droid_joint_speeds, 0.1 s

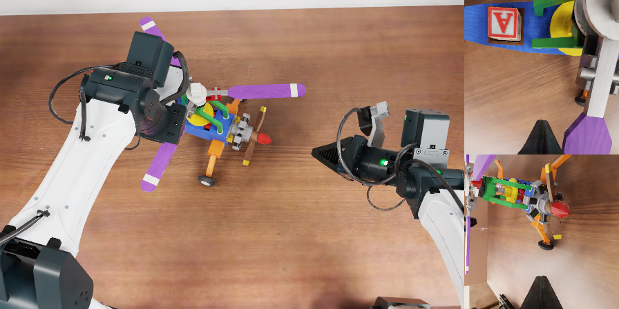R joints -5 75 42 -23 -52 26, 301 -140 173, 42 76 -49, 0 -54 -84, 0. L joints -17 98 87 -63 0 0, 356 139 181, 25 -8 -97, -29 -96 0, 0. Camera 24 20 904, 36 0 -93, -3 -100 -1

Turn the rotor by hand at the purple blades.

[0.00, 0.00, 0.00, 0.00, 0.00, 0.00, 1.00, -0.09, -0.02, 0.26, -0.25, -0.02, -0.01, 1.00]
